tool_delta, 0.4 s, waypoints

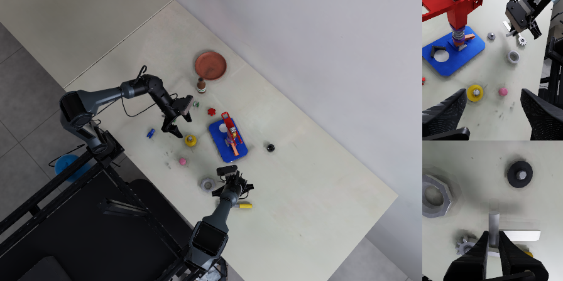R 80 1294 139, -1 100 -3, 98 1 18, 14. L -107 1145 373, 45 76 -46, -38 -31 -87, 78. Camera 1337, 0 96 27, 100 0 0

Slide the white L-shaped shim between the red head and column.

R504504491500502500486 L499500500500500499501
